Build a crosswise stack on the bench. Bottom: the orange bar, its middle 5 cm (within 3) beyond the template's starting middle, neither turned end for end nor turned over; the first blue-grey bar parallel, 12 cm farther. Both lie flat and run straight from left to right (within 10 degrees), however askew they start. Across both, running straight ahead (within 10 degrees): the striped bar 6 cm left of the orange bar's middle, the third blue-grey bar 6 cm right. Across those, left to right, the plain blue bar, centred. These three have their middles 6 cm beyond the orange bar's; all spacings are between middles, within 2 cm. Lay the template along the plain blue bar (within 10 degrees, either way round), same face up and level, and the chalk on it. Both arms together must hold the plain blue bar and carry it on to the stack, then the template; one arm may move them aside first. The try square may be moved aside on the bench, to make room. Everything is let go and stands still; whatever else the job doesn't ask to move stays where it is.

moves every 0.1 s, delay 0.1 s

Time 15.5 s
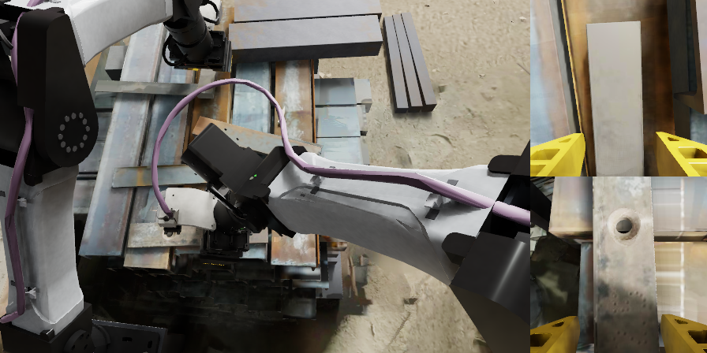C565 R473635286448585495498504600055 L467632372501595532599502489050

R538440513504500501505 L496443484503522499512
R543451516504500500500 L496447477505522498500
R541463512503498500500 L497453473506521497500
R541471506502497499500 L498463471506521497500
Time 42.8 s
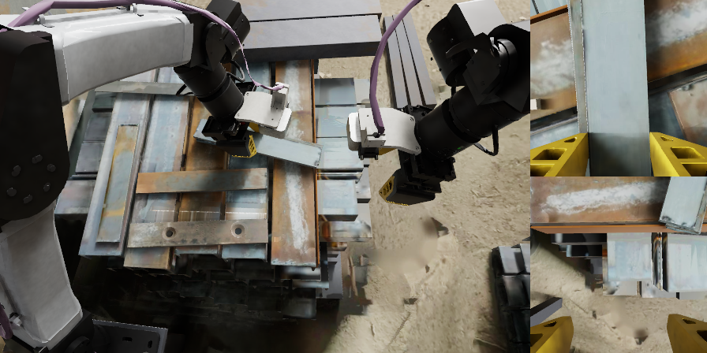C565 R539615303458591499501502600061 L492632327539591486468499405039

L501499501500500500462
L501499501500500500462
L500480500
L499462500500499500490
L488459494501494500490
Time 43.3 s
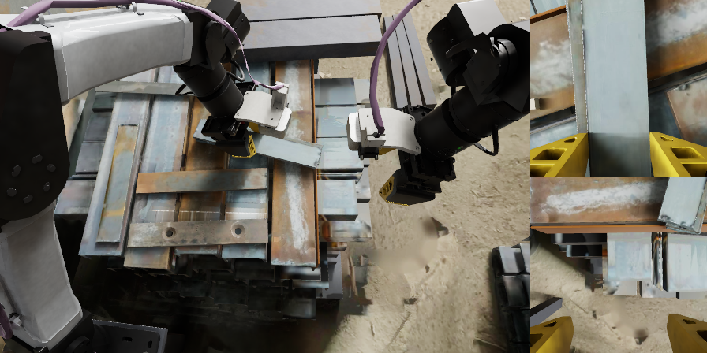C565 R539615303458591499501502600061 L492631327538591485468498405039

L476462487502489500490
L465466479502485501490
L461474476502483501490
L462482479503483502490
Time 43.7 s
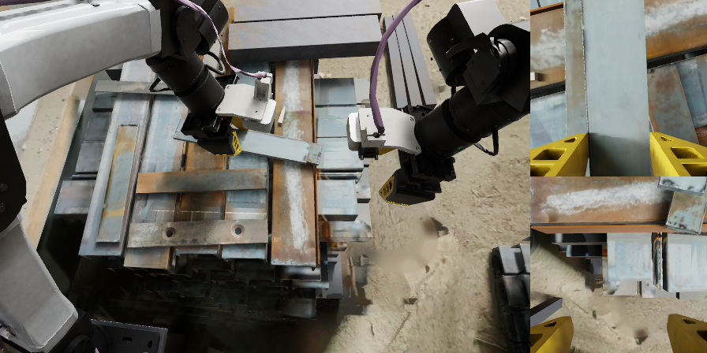C565 R539615303458591499501502600061 L485623322539591488477497403039

L462490480503484502490
L472493489504487502490
L476503493506487502490
L479512496507486502490
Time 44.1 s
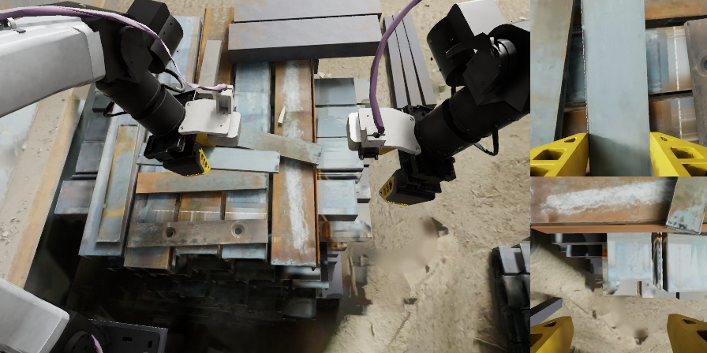C565 R539615303458591499501502600061 L473621314539592491491494401039

L480515496506487502490
L488514503507491500490
L497511511509495498490
L503511512509499497490
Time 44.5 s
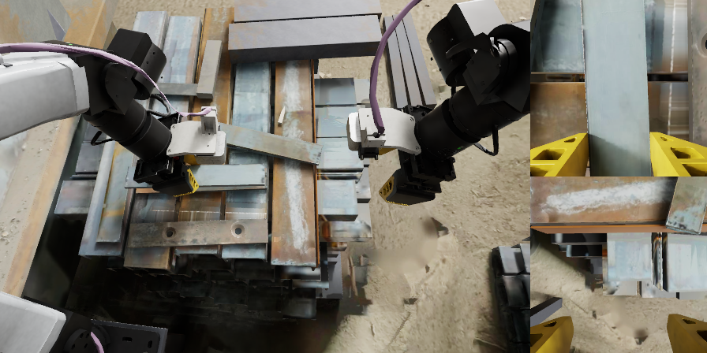C565 R539615303458591499501502600061 L467628309537593494500493400039

L505509510507500497490
L505509508506501497490
L505509506504501497490
L504510503502501498490
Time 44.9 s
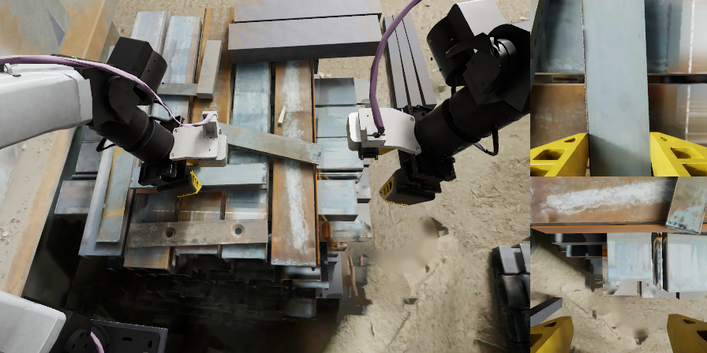C565 R539615303458591499501502600061 L468631311539592498500497400039

L503509501
L502508501
L501509499501500499490
L500508499
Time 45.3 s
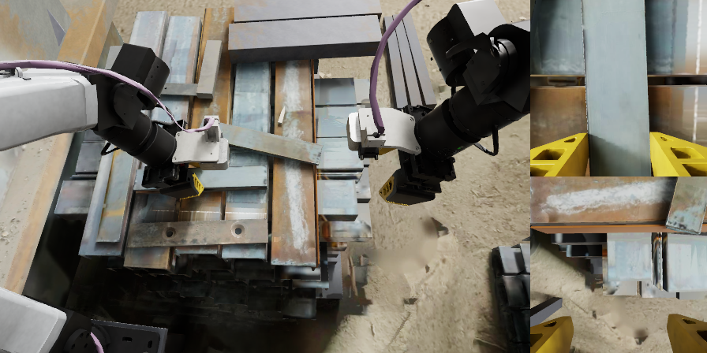C565 R539615303458591499501502600061 L468634311540592498500498400039

L499507499
L498506499
L498506499
L497506498
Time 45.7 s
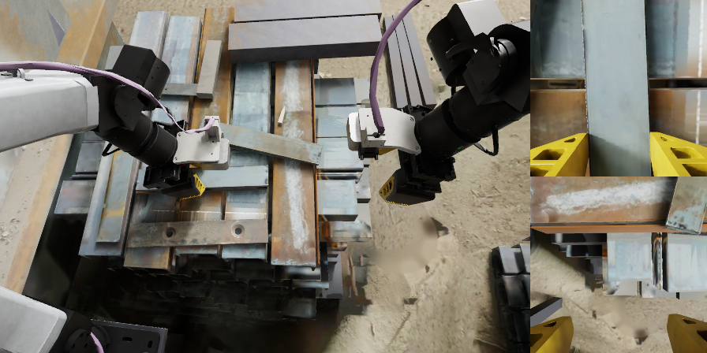C565 R539615303458591499501502600061 L469634311541591498500498400039

L497506498
L497506498
L497506498
L497506498
L497505498
L497505498
L499502499500500501515
L500499500500500500515
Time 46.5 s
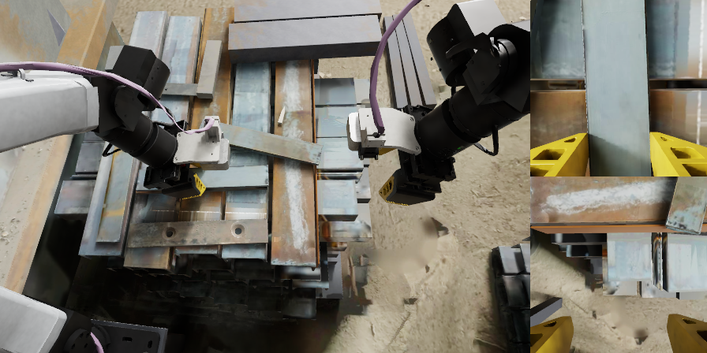C565 R539615303458591499501502600061 L469634311541591498500498400039

L500484500500501500514
L500469500
L511458509501506500516
L522451518503510499516
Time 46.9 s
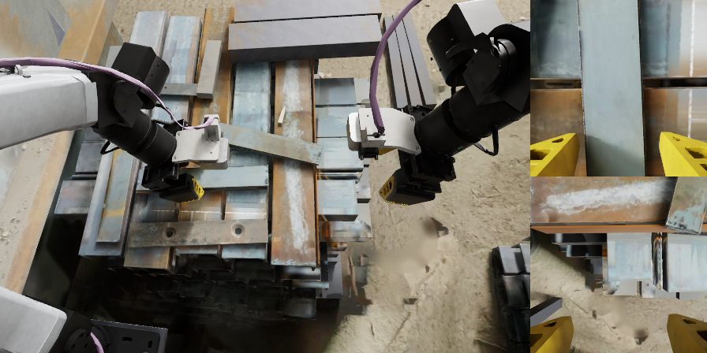C565 R539615303458591499501502600061 L469631311540591496499496400056

L532462522503512499509
L536481517499513500500
L533497510496511502500
L533500511496511502500
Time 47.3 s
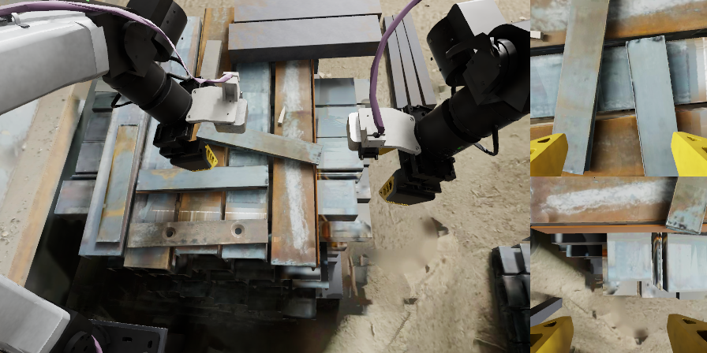C565 R539615303458591499501502600061 L478620321541591497488502401068

L535496516498511501500
L533494517500510500500
L527505512500510500500
L520514505499510500500
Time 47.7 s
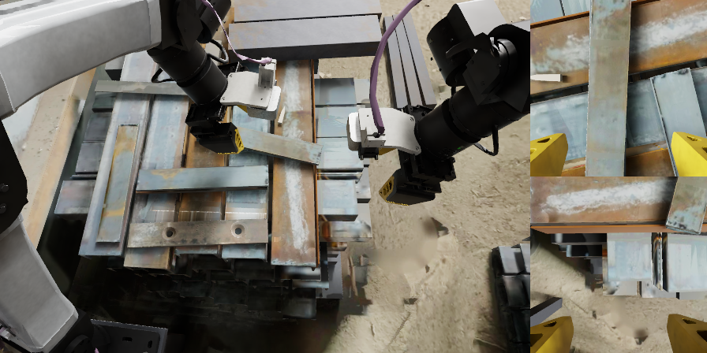C565 R539615303458591499501502600061 L489621327540591491478500402068

L516517503499509500500
L511517502499506500500
L507513503501503499500
L506510504502502498500
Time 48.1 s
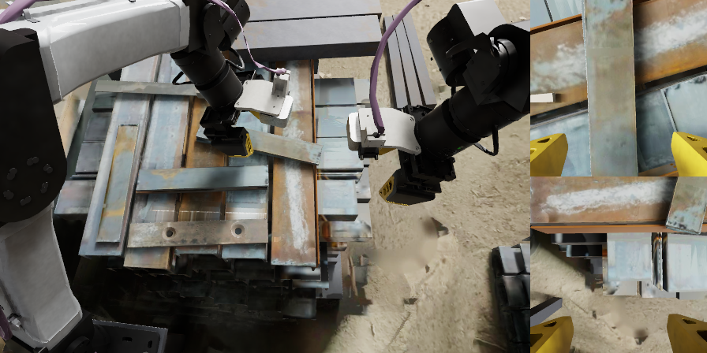C565 R539615303458591499501502600061 L492627328538592486471497404068

L505508504502501498500
L503510502
L501512501
L501512501
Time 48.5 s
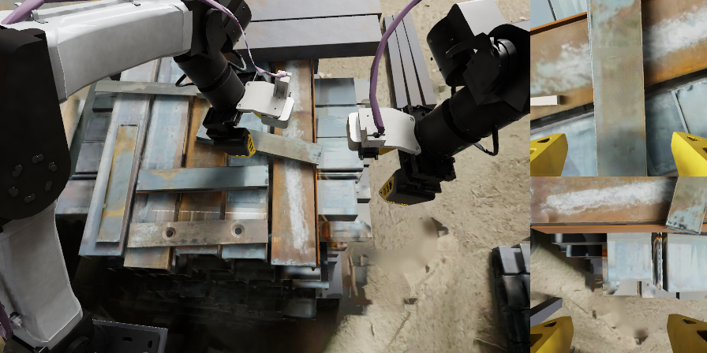C565 R539615303458591499501502600061 L493629329539591488471499404068

L501512500500500499500
L501512501
L500509501
L501506502
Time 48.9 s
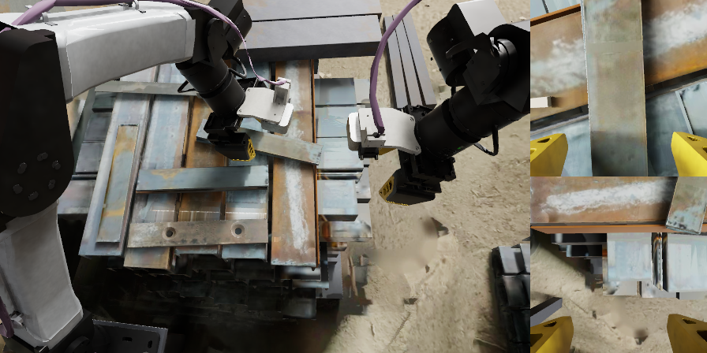C565 R539615303458591499501502600061 L493632329538591487470499405068

L501504501
L501503500
L501503500
L501503500
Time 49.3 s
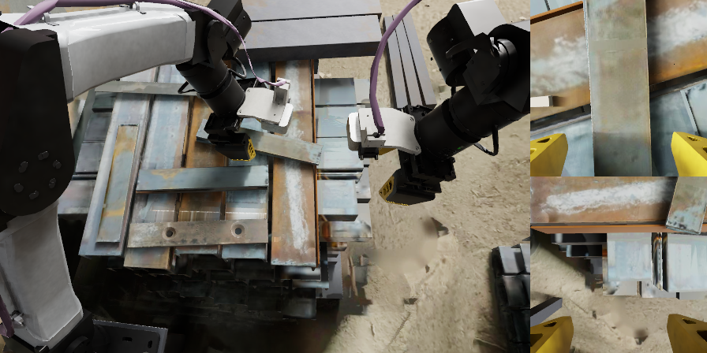C565 R539615303458591499501502600061 L493633330539591488470500404068

L501503500
L501503500
L501503500
L501503500
L501502499
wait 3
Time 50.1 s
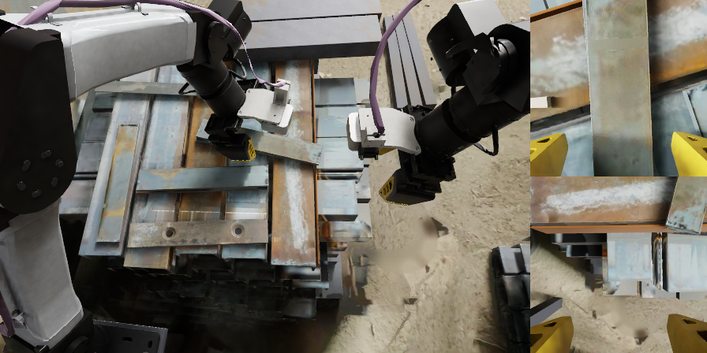C565 R539615303458591499501502600061 L493633329539591487470500404068

L503477498500499499500
L506453497
L510431495502498499500
L514414494504497497500
L510430491503497498500
L504458490
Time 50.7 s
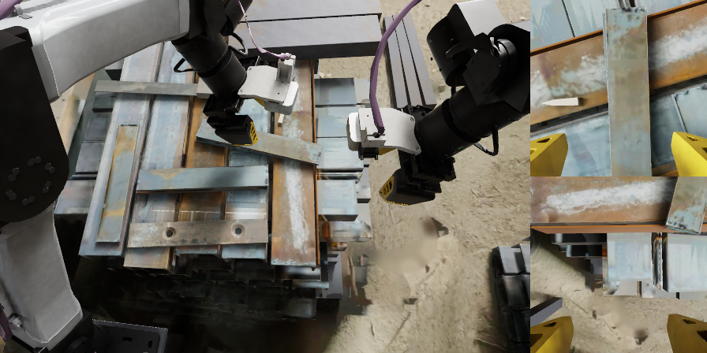C565 R539615303458591499501502600061 L495619331541591490471502404068

L498488492498498501500
L496504495497498502500
L497508497498499502500
L498510497
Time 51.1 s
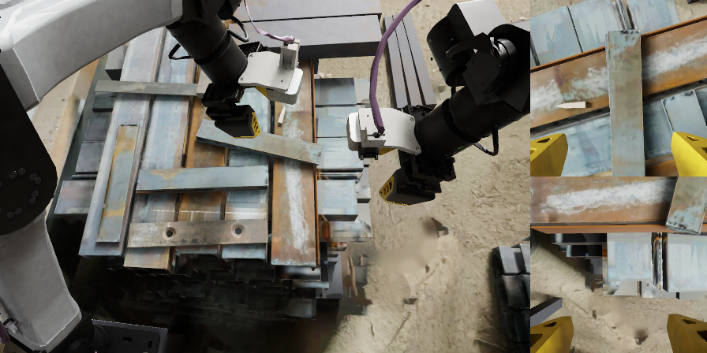C565 R539615303458591499501502600061 L496614329541591490471502404068

L499510500
L499510501499500501500
L499509503
L499509503
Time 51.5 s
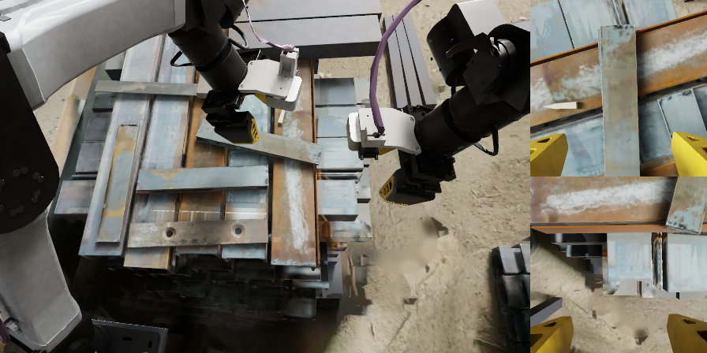C565 R539615303458591499501502600061 L495618329540591488472500404068

L498508502500500501500
L499506502
L499503501
L499502501
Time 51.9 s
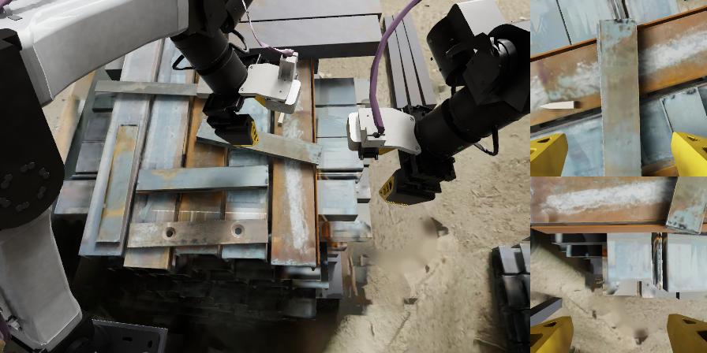C565 R539615303458591499501502600061 L495619329540591487472499404068

hold
hold
hold
L493510504500500501511
L488519506500500501511
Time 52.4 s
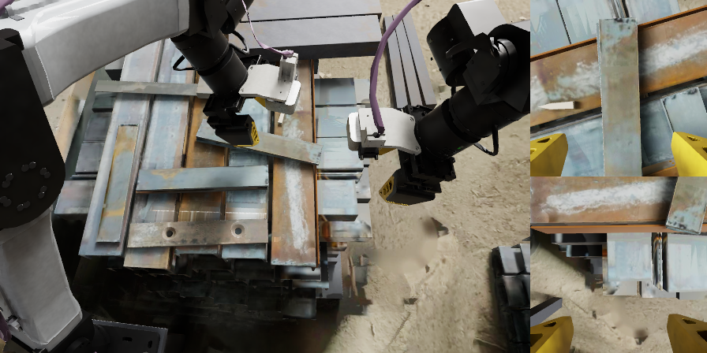C565 R539615303458591499501502600061 L495620329540591488471499404071

L486524507500499501506
L488522506
L495517505
L499513505
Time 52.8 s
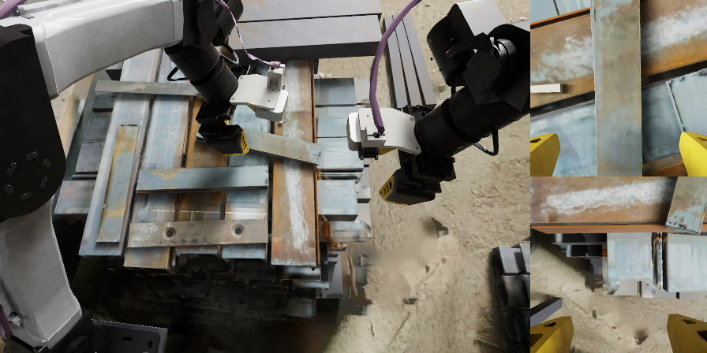C565 R539615303458591499501502600061 L490627330539591486473497404079

L500512504
L500510503
L500509503
L500508503
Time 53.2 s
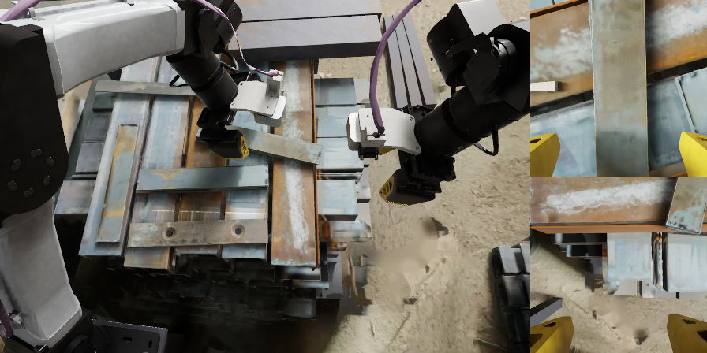C565 R539615303458591499501502600061 L490631330539591487472498404079

L500509502
L499510501
L500507501
L500504501
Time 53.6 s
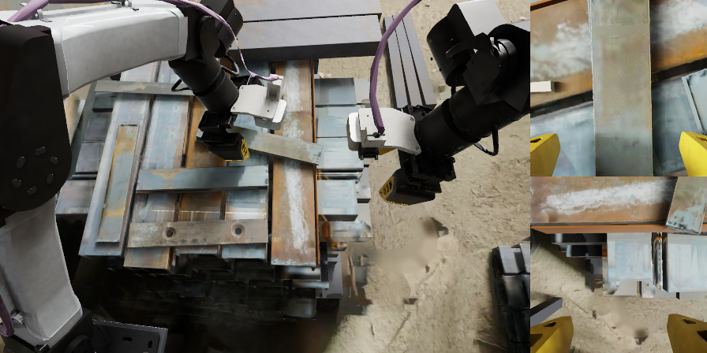C565 R539615303458591499501502600061 L490633330539591487472499404079

L500502502
hold
hold
hold
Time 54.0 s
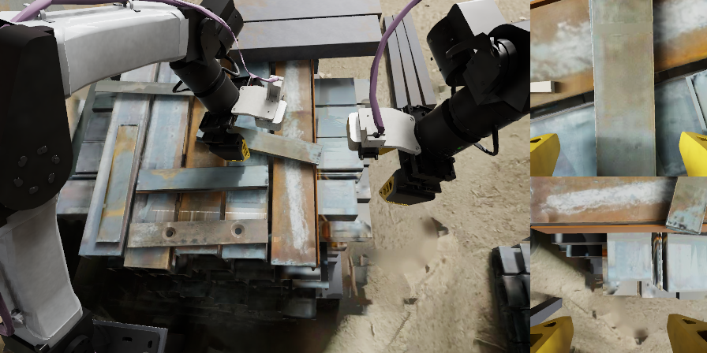C565 R539615303458591499501502600061 L490634331540591488472499404079

L499502500
L499503500
L499503500
L499502500
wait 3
L499501500500500500460
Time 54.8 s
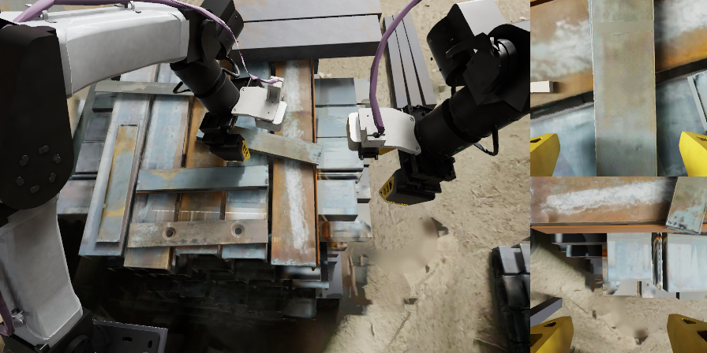C565 R539615303458591499501502600061 L490634331540591488472499404079

L499501500500500500460
L499501500500500500460
L500500500500500500460
L500500501501500500462
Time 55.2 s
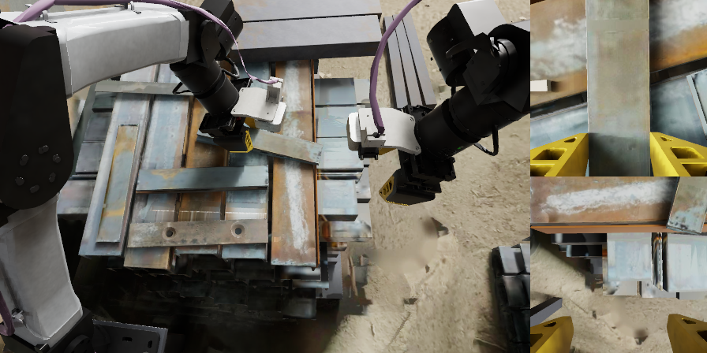C565 R539615303458591499501502600061 L490634331539591488472499404039

L500500501500500500463
L500500501500500500463
L500484501
L500467501
L497458500501492500490
L496452501502484500490
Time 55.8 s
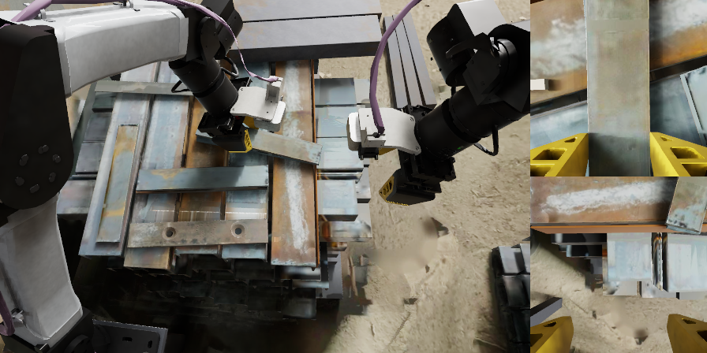C565 R539615303458591499501502600061 L490632330539591486473497404039

L488454498503478499490
L481455495503474499490
L476464495503472499490
L474473498504471499490
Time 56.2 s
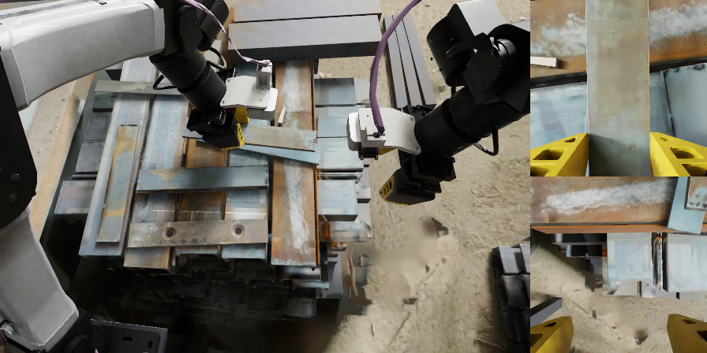C565 R539615303458591499501502600061 L485625328539592492490495401039

L475479500505471499490
L475480501506471498490
L476479504508471498490
L476478505509471498490
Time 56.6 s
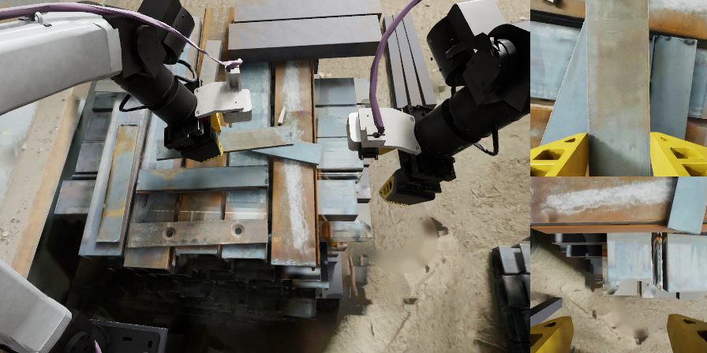C565 R539615303458591499501502600061 L475624322538593499517492402039

L476478506509471498490
L476479506508472498490
L475480506508472498490
L474481506508471499490
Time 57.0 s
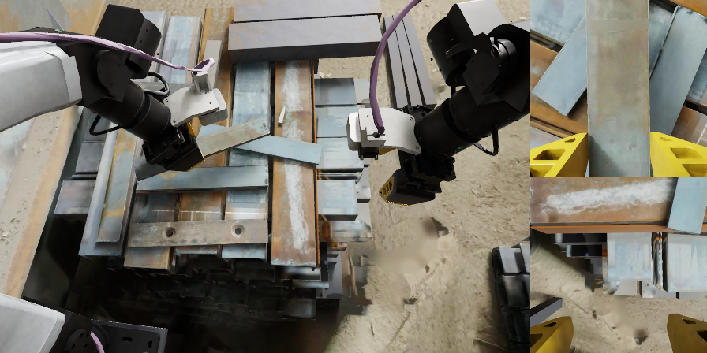C565 R539615303458591499501502600061 L466623319535593510543494410039

L473481505509471499490
L473481505509471499490
L472481506509471500490
L472481507509471500490
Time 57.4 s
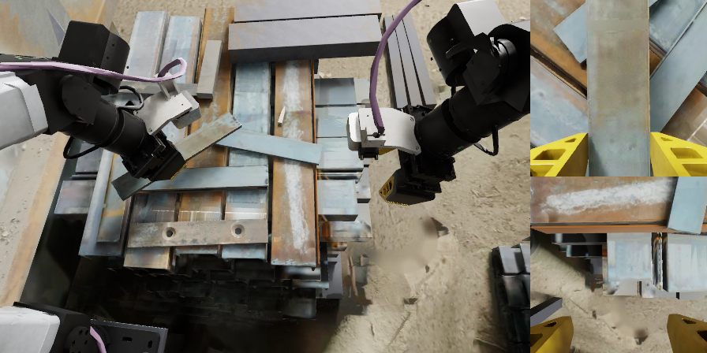C565 R539615303458591499501502600061 L457623316530594519565495424039

L471482507509471500490
L470483506509471500490
L469483505509471500490
L469483505509471501490
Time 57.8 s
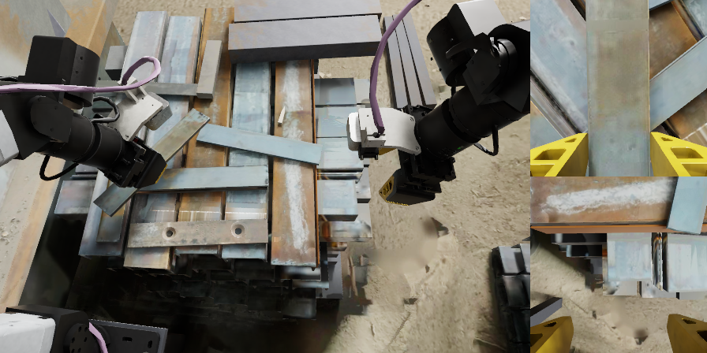C565 R539615303458591499501502600061 L448623313522594526583496444039

L469483505509471502490
L468483505509470502490
L467487504509470503490
L466490503509469503490
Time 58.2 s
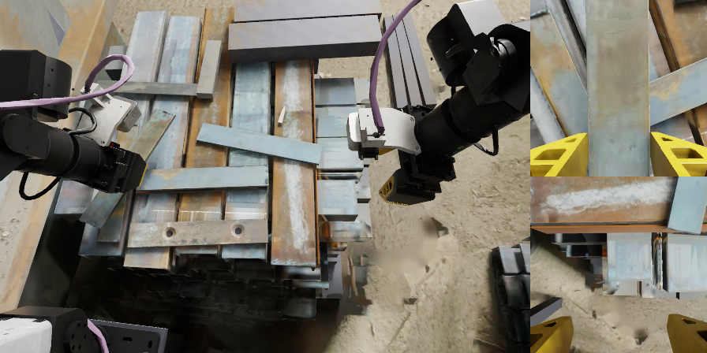C565 R539615303458591499501502600061 L439622310513594531595498468039

L472499505509469504490
L476504508510468504490
L484507513511477503490
L488506518512485502490
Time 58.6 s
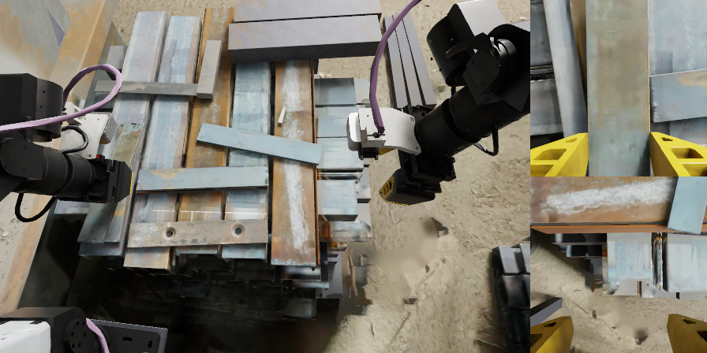C565 R539615303458591499501502600061 L432628305502595531600500494039

L492497522513491502490
L495497523512495502490
L496498520511497502490
L497501517509499501490
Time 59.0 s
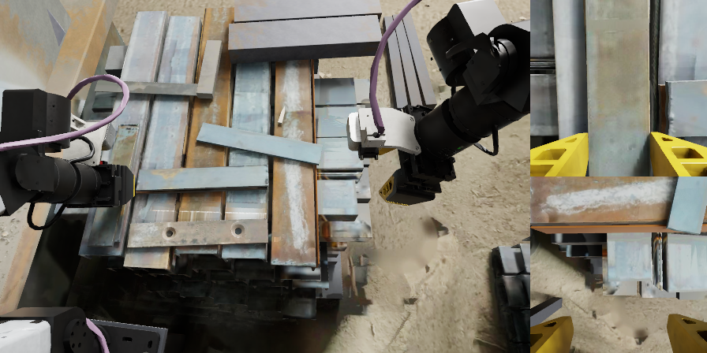C565 R539615303458591499501502600061 L431632306500594534600500501039

L497500513507499501490
L497500509505499501490
L496501505503498502490
L496503502502499502490
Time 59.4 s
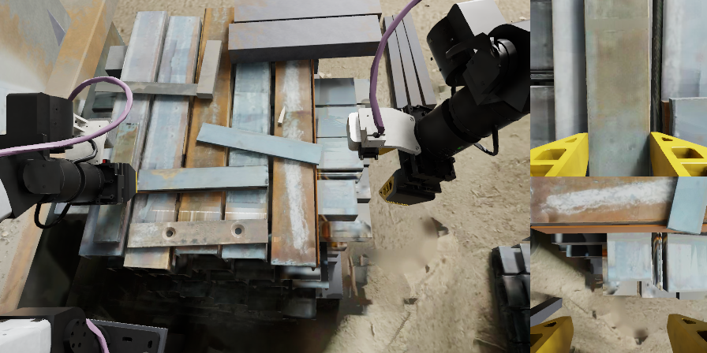C565 R539615303458591499501502600061 L431633308500593537600499501039

L496505500
L496505497500499502490
L496504497
L497504496499499502490
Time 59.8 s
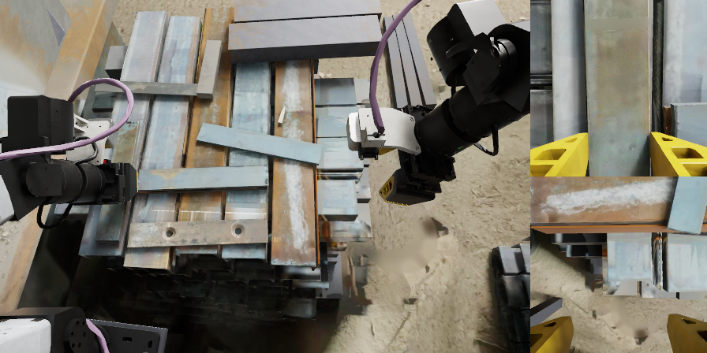C565 R539615303458591499501502600061 L431634309500592539600499501039

L496504496499499502490
L496504496499499502490
L497504496499499502490
L497504496499499503490
L496504496499499503490
L496504496499499503490
L498495498499499501515
L500487500500500500515
L501473501500503500514
L502458504502505500500
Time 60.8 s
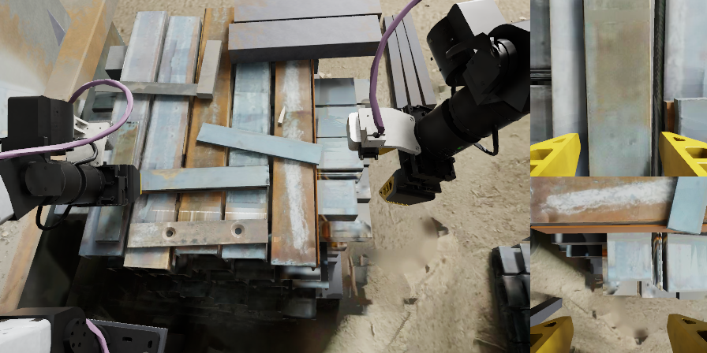C565 R539615303458591499501502600061 L431634308501593536600499501052

L510454510504513501506
L518460511505519501506
L526476509503524501500
L531485508502526501500
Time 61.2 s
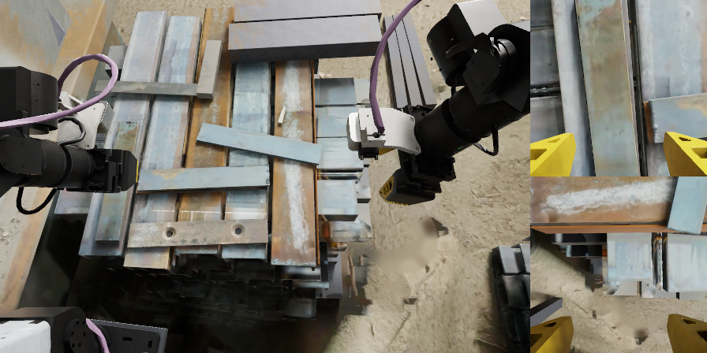C565 R539615303458591499501502600061 L434624310505593537599498490058

L533489511502527501500
L534489515503527501500
L534487517505527500500
L535487518506527499500
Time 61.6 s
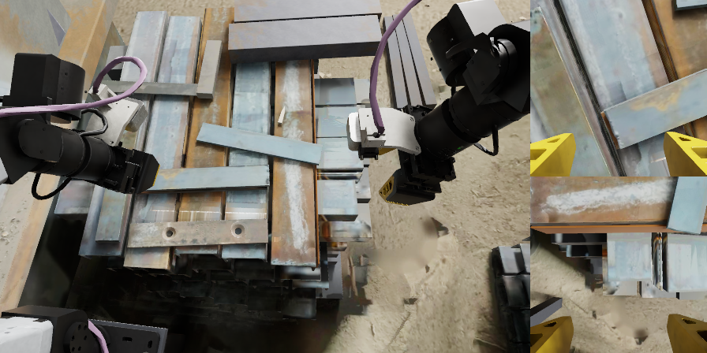C565 R539615303458591499501502600061 L443624312515594531593497463058

L535487517506527499500
L536487518506527499500
L536486518506528499500
L536486518506528499500
